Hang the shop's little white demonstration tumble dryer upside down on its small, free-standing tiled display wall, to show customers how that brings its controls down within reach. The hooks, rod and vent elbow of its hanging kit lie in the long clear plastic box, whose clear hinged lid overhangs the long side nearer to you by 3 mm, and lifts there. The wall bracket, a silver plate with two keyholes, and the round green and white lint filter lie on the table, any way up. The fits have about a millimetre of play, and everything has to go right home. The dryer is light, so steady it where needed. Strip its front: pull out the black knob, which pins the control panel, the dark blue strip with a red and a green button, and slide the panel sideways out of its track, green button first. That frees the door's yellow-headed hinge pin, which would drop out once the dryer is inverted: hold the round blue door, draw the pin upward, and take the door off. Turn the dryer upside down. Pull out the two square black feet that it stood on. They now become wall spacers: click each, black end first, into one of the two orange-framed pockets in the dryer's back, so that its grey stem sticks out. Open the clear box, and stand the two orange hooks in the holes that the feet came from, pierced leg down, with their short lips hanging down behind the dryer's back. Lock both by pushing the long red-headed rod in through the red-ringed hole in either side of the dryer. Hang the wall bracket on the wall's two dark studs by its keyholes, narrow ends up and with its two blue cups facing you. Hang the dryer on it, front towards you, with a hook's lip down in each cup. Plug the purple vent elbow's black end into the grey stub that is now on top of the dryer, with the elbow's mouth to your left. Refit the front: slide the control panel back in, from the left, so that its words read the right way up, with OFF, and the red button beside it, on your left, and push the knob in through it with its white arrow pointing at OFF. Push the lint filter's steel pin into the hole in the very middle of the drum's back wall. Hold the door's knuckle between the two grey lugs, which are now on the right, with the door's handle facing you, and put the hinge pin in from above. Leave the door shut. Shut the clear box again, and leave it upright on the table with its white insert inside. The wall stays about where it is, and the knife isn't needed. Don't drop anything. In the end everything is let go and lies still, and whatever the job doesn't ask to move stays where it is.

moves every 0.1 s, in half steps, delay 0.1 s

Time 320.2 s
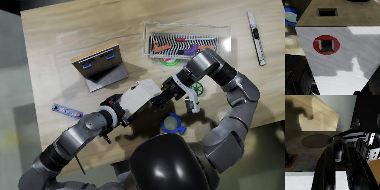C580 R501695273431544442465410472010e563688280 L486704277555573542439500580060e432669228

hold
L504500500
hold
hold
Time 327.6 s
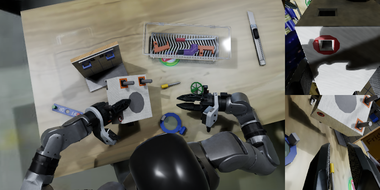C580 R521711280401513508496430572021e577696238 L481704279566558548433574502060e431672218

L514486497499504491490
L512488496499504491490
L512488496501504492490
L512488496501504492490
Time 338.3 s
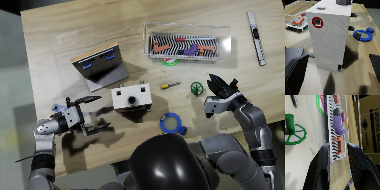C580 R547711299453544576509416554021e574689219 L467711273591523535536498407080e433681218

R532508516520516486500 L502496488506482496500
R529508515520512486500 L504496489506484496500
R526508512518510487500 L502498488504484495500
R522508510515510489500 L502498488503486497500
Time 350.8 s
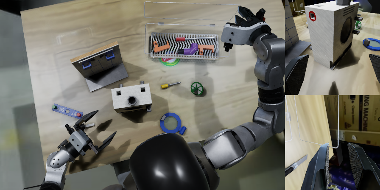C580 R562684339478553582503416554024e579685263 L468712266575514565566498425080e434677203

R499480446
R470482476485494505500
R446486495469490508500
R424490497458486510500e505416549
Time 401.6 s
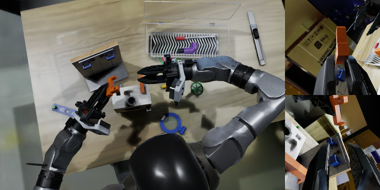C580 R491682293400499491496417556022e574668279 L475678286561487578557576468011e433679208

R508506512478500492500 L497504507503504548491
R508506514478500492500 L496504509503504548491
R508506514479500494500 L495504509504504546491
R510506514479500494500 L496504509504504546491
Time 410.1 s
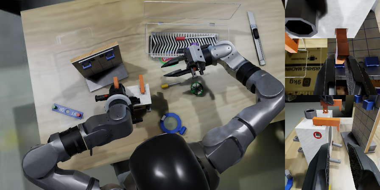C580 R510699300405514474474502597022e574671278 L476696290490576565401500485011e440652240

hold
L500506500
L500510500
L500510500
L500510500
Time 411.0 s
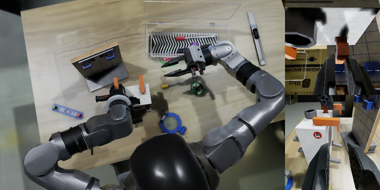C580 R510699300405514474474502597022e574671278 L476698290490576565401500485011e440654241

L500510500
L499510502503500499491
L499510502
L499506502
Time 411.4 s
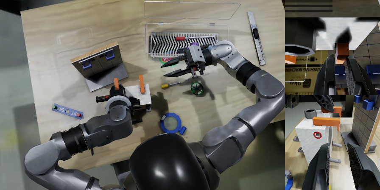C580 R510699300405514474474502597022e574671278 L476700290491575565401500486011e439655241

L500504500
L501504498
L501506498
L501506498
L501506498
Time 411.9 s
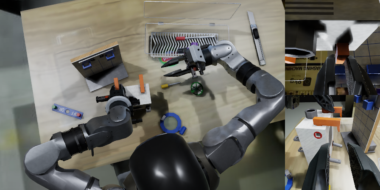C580 R510699300405514474474502597022e574671278 L476700290491574567401500486011e439655241

L501506496
L501506496
L501504496
L501504498
L501506498
L501506496
L501504496
L501504498
L501506498498500499514
L501506496498500499510
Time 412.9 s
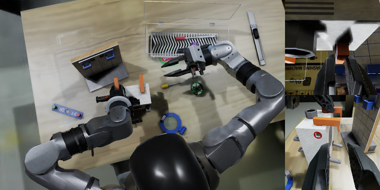C580 R510699300405514474474502597022e574671278 L476700290491574567401501485011e439655241

L501504498498500499507
L497504497
L497504497
L498504495
L498504495
L498504495
L497504497
L497504497
L497504497
L497504497
L497504497
L497504497
L498504495
L498504495
L497504497
L497504497
L497504497
R507504509502502494500 L497496490497500501507
R513506516505504487500 L500488483497500501507
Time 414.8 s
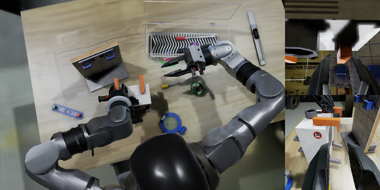C580 R510699300405514474474502597022e574671278 L477700290492574567401502486021e439655241

R516510519507506481500 L501480479
R519512518507506481500 L506474479
R516512515504504482500 L505468481
R515512512504504484500 L506468479
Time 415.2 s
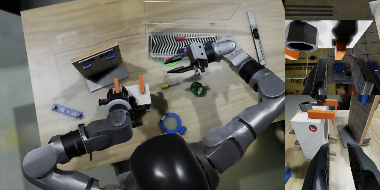C580 R512700303406524477477500597022e574669278 L476698287491574566401500486026e439654240

R513510511503504486500 L504468478
R510510508502504490500 L504474482
R511510511504504489500 L507474488502488490500
R516512515506504483500 L507470492503478480500
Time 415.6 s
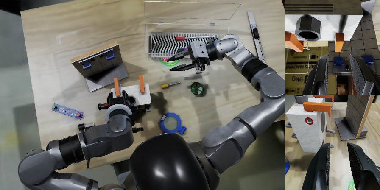C580 R514701305407531480479500598022e574667278 L477693284491574566401501485026e438651238

R519512518508506479500 L506472500504468472500
R520514520506506479500 L505478508506466468500e507488505
R521514518505506481500 L506484513504466465500e507490505
R521514518505506481500 L501488513504466465500
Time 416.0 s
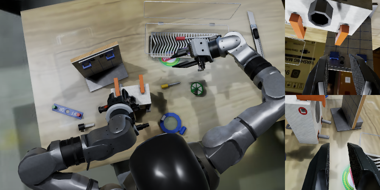C580 R517702308411542484481497598022e575664277 L478689284491574567406516469026e439650238

R523514519506508479500 L504490512503468465500
R520514520506508479500 L503486514505470463500
R520514520506508479500 L503480514506472462500
R521514518506506479500 L501478515507474460500
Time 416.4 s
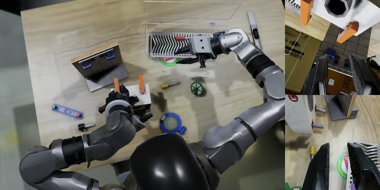C580 R520704312416552490485495599022e575663277 L478688286493575566419534453026e439651239

R523514519506506479500 L499474515507478458500
R521514518506506479500 L499472515508480456500
R522514521506508479500 L496470516509484454500
R525514520506508479500 L497468514509486454500
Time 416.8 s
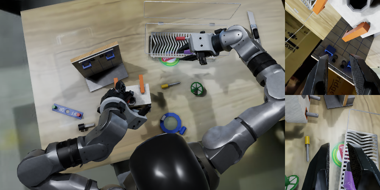C580 R523706315422562494487493599022e574661277 L478686288503574567437553444026e437654236

R523514519506508479500 L493466512507490453500
R523512519506508479500 L496464511507496453500
R521512518508506479500 L491466507507500453500
R523512519508506479500 L492466505507504453500
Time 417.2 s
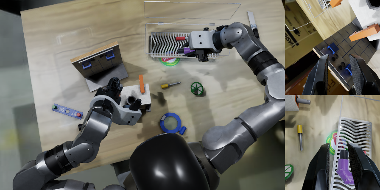C580 R526707319430571500490490599022e574660277 L476683289518570569458569441026e433658229

R523512519506506479500 L490466503505508453500
R523512519506506479500 L489466500505510453500
R523512519506506479500 L487470495503512452500
R523514519506506479500 L486472493502514454500
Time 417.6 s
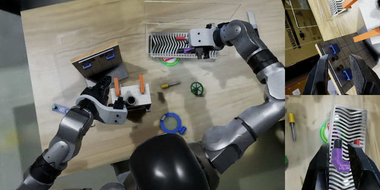C580 R530708322439579506492487599022e574659278 L473681289538563568477578441026e431662220

R521514518507506481500 L483474489502516454500
R519514518507506481500 L480478486502516456500
R513510511505504487500 L485478490501512468500
R511508511503504486500 L486480491502510473500
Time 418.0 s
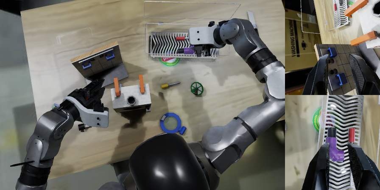C580 R533710325448584511494483598022e573659278 L470681287557553563493579440026e431665215

R511508511503504486500 L483488487502508473500
R512508513505504487500 L478496483499508468500
R510508508504502491500 L487488489502506477500
R508508507503502493500 L489486489503506482500
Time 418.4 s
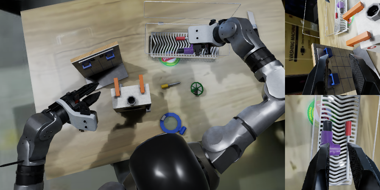C580 R535711327454588514495481598022e573659279 L466682285567545559503578438026e431667213

R506506507503502493500 L488494487501506481500
R507506509502502490500 L482500485500504477500
R507506509502502490500 L480500484500504477500
R508506507503502493500 L483498487501504481500e501524496
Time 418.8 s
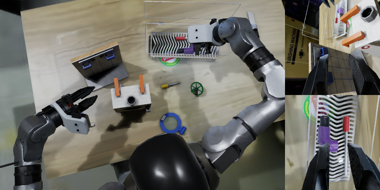C580 R536711328458589516495480598022e572659279 L464684282573539557509576436026e431670212

R511506506503502493500 L483500487503502482500e501524496
R508504507503502493500 L483496487506500483500
R508506507503502493500 L481496487506498485500
R506506507503502493500 L483500487506500485500
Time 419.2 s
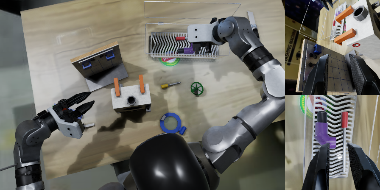C580 R537712329462591518496479598022e572659280 L461688279576534555515573434026e432674212

R504506506503500493500 L481502487506498483500
R504504506503500493500 L481502487504498482500
R504504506502500494500 L479502488504498484500
R505504504 L485494494504498489500
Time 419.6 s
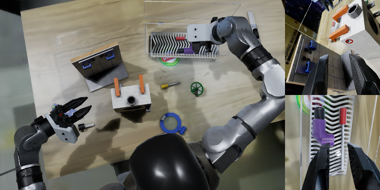C580 R538712330465592520496478597022e572659280 L458692277578528555521571433026e432677211

R503504503501500496500 L487496495505498491500
R502502505 L490500492505498491500
R504504506502502494500 L488502491506496489500
R502504505 L488502493505496491500
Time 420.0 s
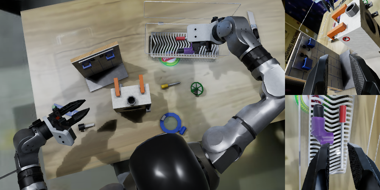C580 R539713330467592520496477597022e572659280 L457694275579524556525571434026e433679210

R504502506 L488500493505496491500
R500502504501500496500 L489498496505496493500
R502502505 L489496496505496493500
R503504503 L491496496505496493500
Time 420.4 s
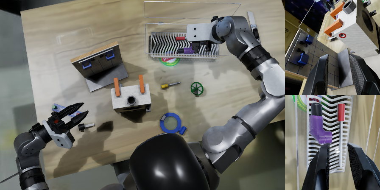C580 R539713331468592521496477597022e571659280 L455696274579522557528570435026e433681210

R503504503501500496500 L491496496505496493500
R503502503 L491496496505498493500
R503502503 L491494496505498493500
L491496496505496493500
